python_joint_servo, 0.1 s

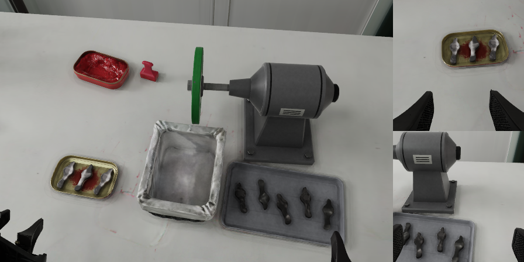R joints 7 1 -2 -2 22 4, 177 -281 170, 95 8 -29, 8 -100 -3, 100. L joints -6 18 -3 -6 28 6, 168 275 116, 77 -9 -63, -15 -99 -5, 53. Camera 1 -38 724, 53 6 -85, 10 -99 0
right.servo_j([0.114, 0.017, -0.030, -0.029, 0.389, 0.071])
right.gripper.move(0.100)
left.servo_j([-0.112, 0.313, -0.054, -0.111, 0.495, 0.112])
left.gripper.move(0.053)

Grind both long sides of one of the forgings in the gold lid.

left.servo_j([-0.105, 0.718, -0.198, -0.247, 0.388, 0.248])
left.gripper.move(0.021)
